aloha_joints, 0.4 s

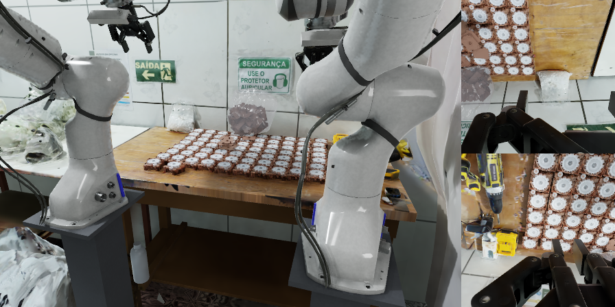R joints 7 -37 11 -155 2 138 4, 408 -209 314, 34 2 -94, -19 98 -5, 20. L joints 2 -62 8 -161 4 126 5, 350 384 390, 46 0 -89, 1 100 1, 89. Camera -654 -278 450, 89 29 -35, 31 -95 0
[0.042, -1.078, 0.136, -2.806, 0.075, 2.207, 0.093, 1.00, 0.128, -0.654, 0.200, -2.710, 0.043, 2.406, 0.062, 0.23]

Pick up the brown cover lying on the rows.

[0.042, -1.078, 0.136, -2.806, 0.075, 2.207, 0.093, 1.00, 0.130, -0.156, 0.391, -2.388, -0.029, 2.443, 0.215, 0.22]
